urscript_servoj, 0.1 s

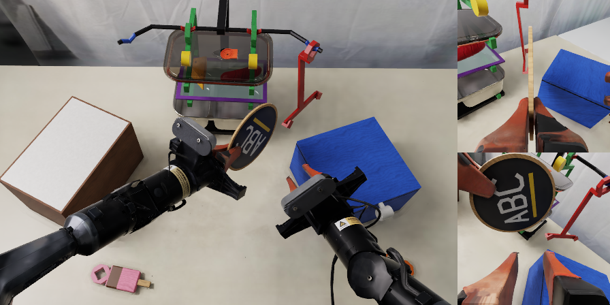R joints 34 64 -26 53 -15 -71, 296 -147 222, 86 32 -39, 48 -79 39, 29. L joints -37 90 -54 28 -10 -35, 345 -28 227, 65 -65 -39, -67 -74 12, 4. Camera -20 -20 849, 50 0 -86, 1 -100 0
servoj([0.5935, 1.1096, -0.4520, 0.9308, -0.2538, -1.2306]) # right
rq_move(184) # right
servoj([-0.6509, 1.5769, -0.9449, 0.4914, -0.1781, -0.6137]) # left
rq_move(245) # left

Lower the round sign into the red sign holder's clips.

servoj([0.9284, 1.2658, -0.4318, 1.0979, -0.7145, -1.3053]) # right
rq_move(180) # right
servoj([-0.6847, 1.6003, -1.0091, 0.4751, -0.0553, -0.7640]) # left
rq_move(255) # left
